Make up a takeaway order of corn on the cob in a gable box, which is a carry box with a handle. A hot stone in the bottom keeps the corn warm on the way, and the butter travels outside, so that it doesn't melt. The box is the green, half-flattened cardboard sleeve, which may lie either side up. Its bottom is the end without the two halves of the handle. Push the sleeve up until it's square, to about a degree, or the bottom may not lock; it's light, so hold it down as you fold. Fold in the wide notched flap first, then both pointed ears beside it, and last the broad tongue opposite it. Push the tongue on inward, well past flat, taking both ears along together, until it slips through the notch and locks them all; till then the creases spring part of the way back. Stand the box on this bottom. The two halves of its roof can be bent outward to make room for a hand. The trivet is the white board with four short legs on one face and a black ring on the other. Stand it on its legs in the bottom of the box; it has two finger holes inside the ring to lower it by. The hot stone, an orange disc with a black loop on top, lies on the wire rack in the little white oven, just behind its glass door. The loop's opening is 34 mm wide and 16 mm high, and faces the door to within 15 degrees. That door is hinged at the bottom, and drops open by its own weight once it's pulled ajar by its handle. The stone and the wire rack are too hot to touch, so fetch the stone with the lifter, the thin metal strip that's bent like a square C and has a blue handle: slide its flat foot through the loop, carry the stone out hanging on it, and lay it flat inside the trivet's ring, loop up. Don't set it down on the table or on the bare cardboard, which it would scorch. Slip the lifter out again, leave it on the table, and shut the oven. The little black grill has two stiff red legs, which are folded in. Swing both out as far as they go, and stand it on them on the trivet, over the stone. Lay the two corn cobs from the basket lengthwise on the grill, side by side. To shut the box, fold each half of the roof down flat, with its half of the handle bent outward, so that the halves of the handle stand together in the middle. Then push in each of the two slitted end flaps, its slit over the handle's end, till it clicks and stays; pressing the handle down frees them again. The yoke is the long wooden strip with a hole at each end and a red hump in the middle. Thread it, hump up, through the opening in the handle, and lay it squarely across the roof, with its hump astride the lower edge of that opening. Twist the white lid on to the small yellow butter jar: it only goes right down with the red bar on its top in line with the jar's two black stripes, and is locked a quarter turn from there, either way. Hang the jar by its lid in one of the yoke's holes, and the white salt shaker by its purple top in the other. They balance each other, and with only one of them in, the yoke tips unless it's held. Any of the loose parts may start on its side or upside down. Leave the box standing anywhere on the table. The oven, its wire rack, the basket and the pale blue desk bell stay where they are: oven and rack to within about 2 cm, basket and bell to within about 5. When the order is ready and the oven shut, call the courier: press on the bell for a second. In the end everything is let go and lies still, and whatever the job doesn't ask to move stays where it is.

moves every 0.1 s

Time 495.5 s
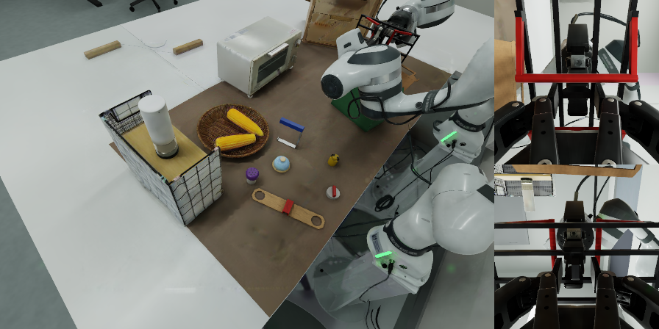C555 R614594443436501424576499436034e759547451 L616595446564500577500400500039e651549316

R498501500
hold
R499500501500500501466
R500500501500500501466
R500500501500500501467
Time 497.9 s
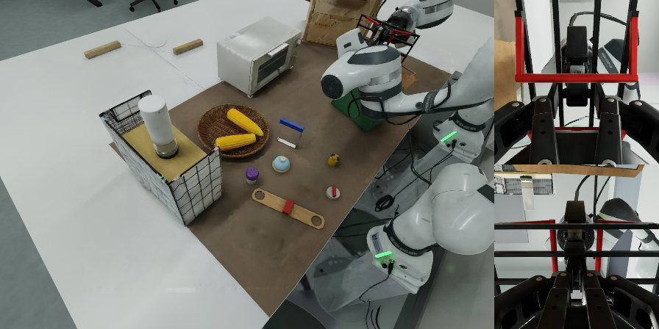C555 R613594443436500423577500436009e758548451 L616595446564500577501400500039e651549316

L501499500500500500516
L501499500500500500516
L501499500500500500516
L500500500499500500513
R501499497 L498502501
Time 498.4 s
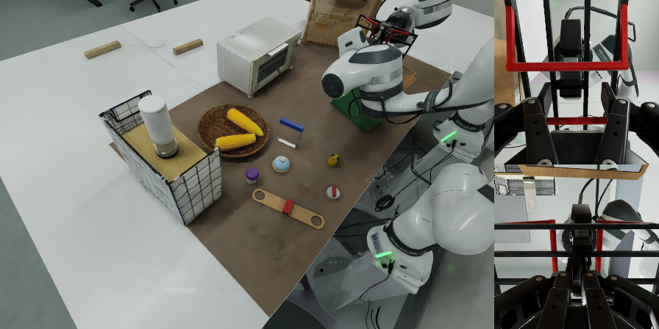C555 R613595445435499424576500435009e758548452 L616594446565500576501400499055e652549316

R501498494 L497503501
R501497494 L497504502
R501497494 L497504502
R501497494 L497504502
R501497494 L497504502
R501497494 L497504502
R501498495 L497503502
R501498497 L497503502
R502499499 L488503490
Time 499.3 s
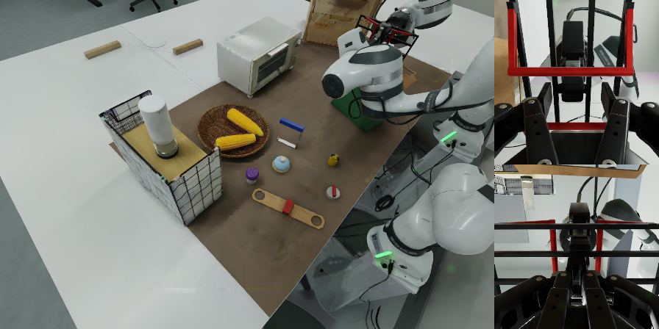C555 R613595443436499423577500436009e758548452 L616594446564500577500400500055e652549316

L478502479
L470502468500500501500
L475502470
L479501470504503508500
L484500472508504515500
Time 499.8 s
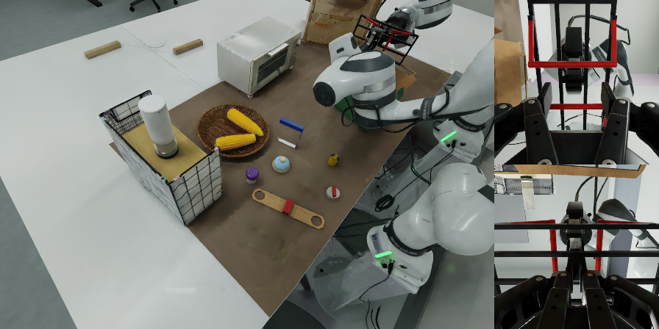C555 R613595443436499423577500436009e758548452 L607594437563500577502400499055e651548315

L491499478511506521500
L495497485513506524500
R504500502506500494492 L500496491514507526500
R507500503512500489492 L502496495514507526500
R508500505518501484492 L503496495514507526460
